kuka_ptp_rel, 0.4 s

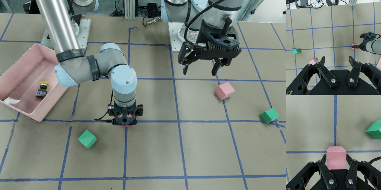R joints 112 -58 93 -126 -91 22, 548 -5 42, 0 0 -100, 1 -100 0, 74. L joints -92 -88 -96 -74 91 1, 523 227 337, 20 1 -98, -5 -100 -2, 87. Camera 865 17 797, -49 6 -87, 2 100 6

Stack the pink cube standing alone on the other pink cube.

R: PTP_REL {A1 -1.10, A2 -2.55, A3 -1.86, A4 6.13, A5 1.00, A6 3.08}
R: GRIP(87.2)
L: GRIP(87.6)
